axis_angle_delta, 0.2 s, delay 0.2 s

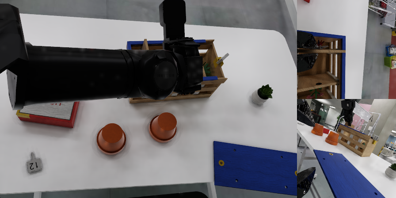R 168 -233 62, 83 53 -18, 9 -44 -89, 89. L 539 63 156, 58 4 -81, 6 -100 0, 7. Camera 151 209 735, 43 -20 -88, -10 -98 17

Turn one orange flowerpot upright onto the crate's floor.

right position: 4.1 6.8 1.3; rotation: -0.98 -0.21 0.04 17.5; gripper: 8.8
left position: 0.1 0.0 -1.5; rotation: 0.05 -0.97 -0.25 0.5; gripper: 0.0
